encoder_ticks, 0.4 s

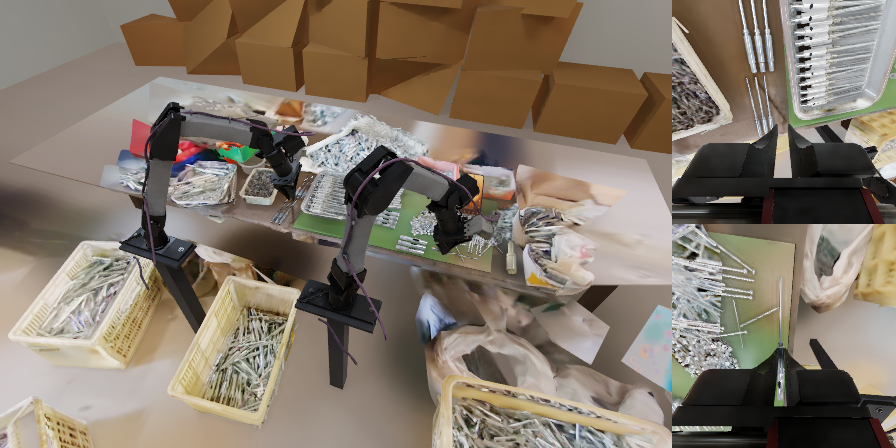R joints -39 99 64 -35 18 43, 254 -555 44, 5 -43 -90, -100 -9 -1, 8. L joints -49 115 93 -47 -7 -47, 287 -30 80, 32 -19 -93, -5 -98 19, 16. Camera -500 -481 839, 66 25 -71, 35 -94 0
1601,3176,2772,1645,2248,2535,8,1492,3352,3104,1511,1974,1518,16

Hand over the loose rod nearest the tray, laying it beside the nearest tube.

1601,3202,2741,1692,2282,2566,0,1471,3393,3095,1508,1875,1490,14
